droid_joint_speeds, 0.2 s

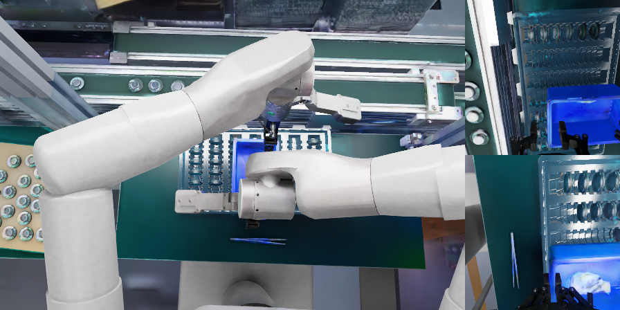R joints 115 10 -116 -113 111 57 -7, 270 19 103, 5 6 -100, 100 1 5, 6. L joints -111 4 115 -72 -51 58 -67, 423 -15 151, -5 0 -100, -100 0 5, 31. Camera 183 53 961, 23 1 -97, 3 -100 0

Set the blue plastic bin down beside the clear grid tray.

[0.00, 0.00, 0.00, 0.00, 0.00, 0.00, 0.00, 1.00, 0.25, -0.01, -0.01, 0.00, 0.00, 0.02, 0.25, 0.58]
